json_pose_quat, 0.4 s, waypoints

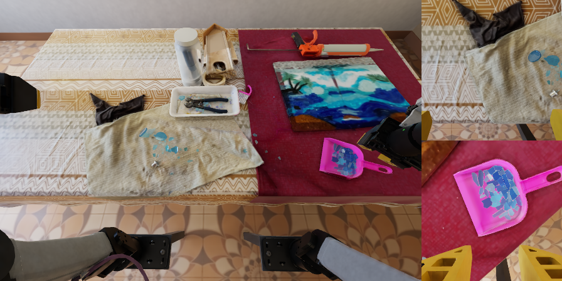R 239 -398 162, 23 -21 -95, -68 -73 0, 33. L 276 400 304, 46 1 -89, 1 -100 -1, 93. Camera 69 8 552, 45 1 -89, 1 -100 -1
{"right": {"position": [0.239, -0.398, 0.162], "rotation": [0.057, 0.919, -0.363, 0.145], "gripper": 0.033}, "left": {"position": [0.276, 0.400, 0.304], "rotation": [0.005, -0.971, -0.004, -0.238], "gripper": 0.093}}

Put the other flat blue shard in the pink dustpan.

{"right": {"position": [0.242, -0.400, 0.162], "rotation": [0.059, 0.918, -0.362, 0.153], "gripper": 0.034}}
